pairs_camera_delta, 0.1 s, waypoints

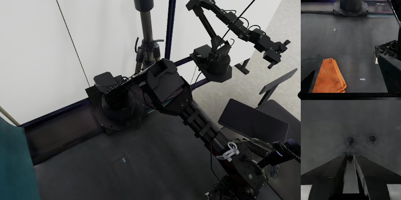R 230 299 637, -6 51 86, -87 40 -30, 6. L 198 342 290, -49 -56 67, 86 -42 29, 66. Camera 712, 0 -60 -80

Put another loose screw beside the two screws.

R: position x=+0 y=+6 z=+7 rotation rx=-0.9 ry=+0.2 rz=-0.3 grip=-6 | L: position x=+0 y=+0 z=+0 rotation rx=+0.0 ry=-0.1 rz=+0.1
